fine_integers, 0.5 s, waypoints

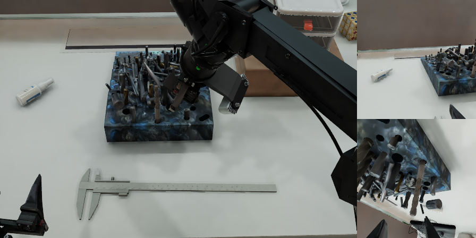R 421 -19 194, 38 31 -87, -86 47 -20, 34. L 242 258 170, 99 -17 0, -17 -99 0, 88. Camera -124 13 718, 66 -4 -75, -5 -100 1
42093,-1852,19405,-13962,22295,895,3430,24239,25779,16956,21267,-1782,21361,8760

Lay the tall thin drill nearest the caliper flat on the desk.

43688,133,18455,-11709,23389,3376,3426,24240,25782,16958,21267,-1781,21363,8760
